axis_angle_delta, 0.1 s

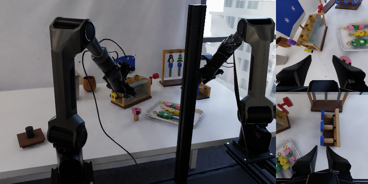R 433 -332 109, 50 16 -85, 15 -98 -10, 26. L 359 85 116, 61 -30 -73, -68 -67 -29, 66. Camera -578 232 528, 90 -20 -40, -22 -98 0

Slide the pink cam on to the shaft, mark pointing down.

right position: 0.0 0.0 0.0; gripper: 2.7
left position: -3.9 -2.5 -1.0; rotation: 0.34 0.89 0.29 19.3; gripper: 6.7
